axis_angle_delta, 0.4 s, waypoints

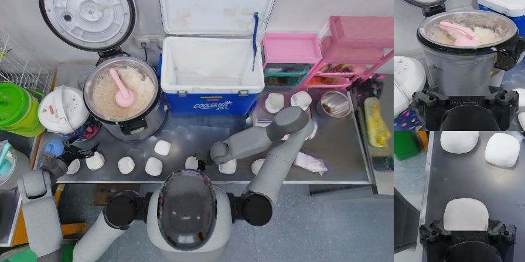R 240 -11 16, 0 42 -91, 100 0 0, 90. L 303 472 286, 77 -29 -57, -37 -93 -2, 102. Camera -12 -14 1308, 33 -1 -94, 1 -100 1

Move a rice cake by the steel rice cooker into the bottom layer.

right position: 1.4 2.4 5.0; rotation: 0.40 -0.14 -0.91 4.3; gripper: 8.8
